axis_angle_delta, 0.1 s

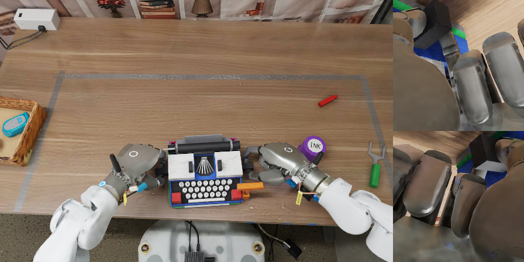R 432 -117 39, 0 50 -87, -100 -6 -3, 14, tips -58 -151 228, -56 -174 229, -30 -138 134, -6 -138 134, 8 -149 123. L 416 115 38, 4 -17 -98, 100 6 3, 14, tips -60 153 217, -61 177 219, -35 150 122, -17 156 123, 5 158 114. Camera 182 13 778, 44 1 -90, 1 -100 -1

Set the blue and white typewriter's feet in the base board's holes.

right position: -0.5 0.1 0.0; rotation: -0.01 0.00 -1.00 1.9; gripper: 0.0; thumb: 0.0 0.0 0.0; index: 0.0 0.0 0.0
left position: 0.6 0.1 0.1; rotation: -0.01 0.01 -1.00 1.9; gripper: 0.0; thumb: 0.0 0.0 0.0; index: 0.0 0.0 0.0
